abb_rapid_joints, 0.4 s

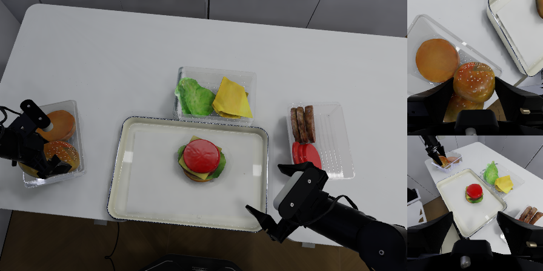R joints 18 70 -49 43 45 -62, 263 -107 175, 39 59 -70, 83 -56 -2, 96. L joints 26 100 -67 -21 67 72, 308 368 62, 9 -27 -96, -59 -79 17, 82. Camera 156 11 759, 33 3 -95, 11 -99 1
T_ROB_R: MoveAbsJ [18.1,70.0,-49.1,43.3,44.8,-62.3], vmax, fine, tool0;
T_ROB_R: g_MoveTo 96.1;
T_ROB_L: MoveAbsJ [26.4,99.9,-67.1,-21.2,67.1,71.7], vmax, fine, tool0;
T_ROB_L: g_MoveTo 82.2;

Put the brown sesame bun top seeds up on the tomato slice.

T_ROB_R: g_MoveTo 96.9;
T_ROB_L: MoveAbsJ [26.9,96.3,-68.3,-21.6,69.3,71.4], vmax, fine, tool0;
T_ROB_L: g_MoveTo 79.4;
